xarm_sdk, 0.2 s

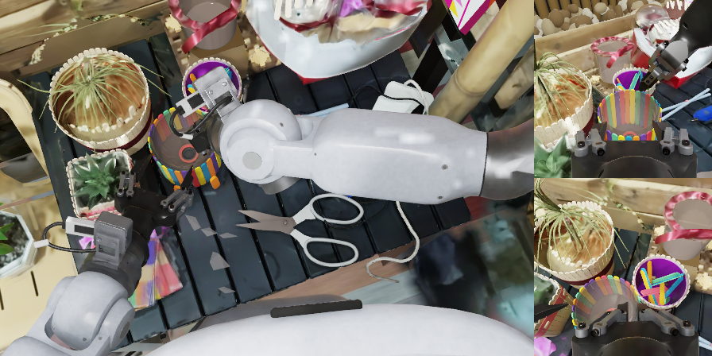R 443 96 143, 43 26 -87, 51 -86 -1, 11. L 380 153 139, 76 -32 -56, -39 -92 0, 66. Camera 90 34 1160, 24 -3 -97, -11 -99 0
right.set_servo_cartesian([442.9, 95.8, 143.3, -179.4, -30.0, 30.5])
right.set_gripper_position(104)
left.set_servo_cartesian([379.6, 152.7, 139.5, -179.7, -55.8, -23.3])
left.set_gripper_position(625)

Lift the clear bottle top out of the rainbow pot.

right.set_servo_cartesian([444.9, 96.1, 143.2, -179.9, -29.9, 30.8])
right.set_gripper_position(97)
left.set_servo_cartesian([380.2, 151.6, 139.5, -179.5, -55.9, -23.4])
left.set_gripper_position(623)
